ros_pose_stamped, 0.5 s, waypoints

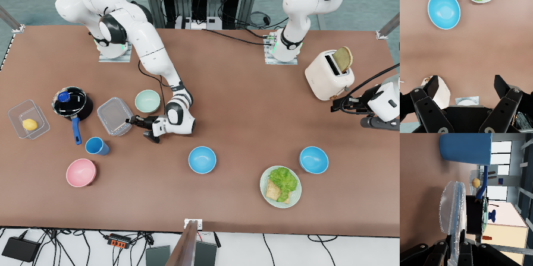R 488 -345 66, -12 -97 -19, -2 -19 98, 13. L 565 525 399, -17 -6 -98, -5 -100 7, 89. Camera 868 35 1036, -32 -1 -95, -2 100 0
right_pose: {position: {x: 0.4885, y: -0.3447, z: 0.0658}, orientation: {x: 0.771, y: -0.046, z: -0.043, w: 0.633}}
right_gripper: {position: 0.0134}
left_pose: {position: {x: 0.5651, y: 0.5247, z: 0.3988}, orientation: {x: 0.995, y: -0.029, z: -0.085, w: 0.034}}
left_gripper: {position: 0.0886}

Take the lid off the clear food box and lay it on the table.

right_pose: {position: {x: 0.4849, y: -0.3438, z: 0.0634}, orientation: {x: 0.775, y: -0.054, z: -0.055, w: 0.628}}
right_gripper: {position: 0.0000}
